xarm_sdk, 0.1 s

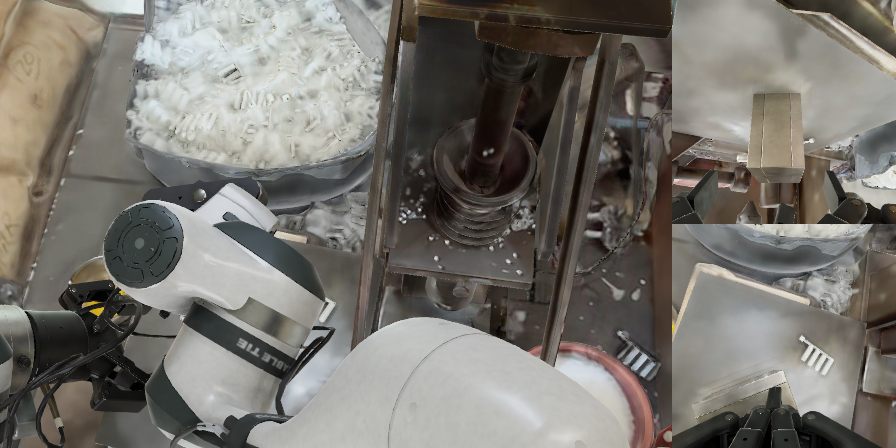R 498 97 228, 33 -9 -94, 17 -97 15, 1. L 438 181 206, 38 -66 -64, 87 50 0, 89. Camera 67 -63 1213, 48 6 -88, 12 -99 0
right.set_servo_cartesian([497.9, 97.4, 228.4, 170.9, -17.6, 12.5])
right.set_gripper_position(5)
left.set_servo_cartesian([437.7, 181.2, 205.7, 179.6, 49.9, 119.3])
left.set_gripper_position(850)

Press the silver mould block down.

right.set_gripper_position(0)
left.set_servo_cartesian([443.8, 168.0, 193.3, 179.6, 49.9, 120.0])
